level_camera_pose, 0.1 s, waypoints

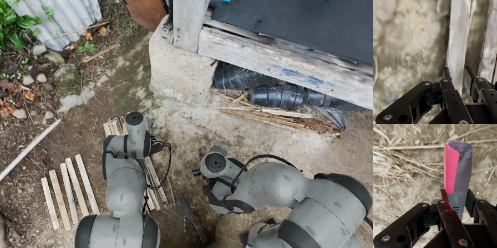R 90 1189 296, -2 99 16, -96 3 -27, 27. L -211 1253 420, -4 100 -3, -91 -5 -42, 22. Camera 1271, 0 91 41, 100 0 0
R523797324498599516404503473027 L447813355496600497409495458022

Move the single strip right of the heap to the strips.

R530775329496599515404500471000 L447808355497600497409496458001
